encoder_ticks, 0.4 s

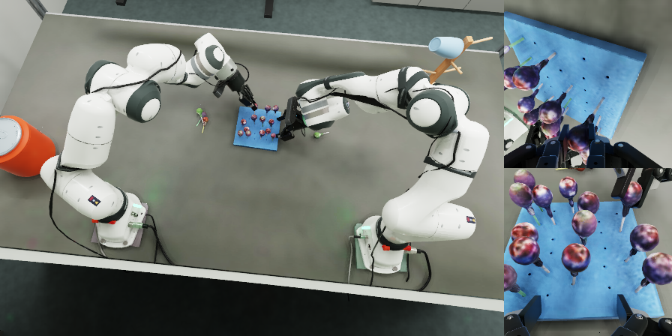R joints -3 42 46 -121 86 175 -142, 433 -80 21, 5 67 -74, 100 -7 1, 84. L joints -30 46 0 -88 -56 116 -95, 500 29 78, -40 -63 -66, 86 -2 -50, 25. Camera -200 -5 1206, 34 2 -94, 9 -100 2
2018,2527,2566,668,3027,4035,434,84,1710,2571,2043,1050,1406,3367,962,25

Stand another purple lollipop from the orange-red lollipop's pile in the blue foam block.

2024,2554,2555,677,3026,4038,417,85,1708,2577,2041,1044,1400,3377,968,0
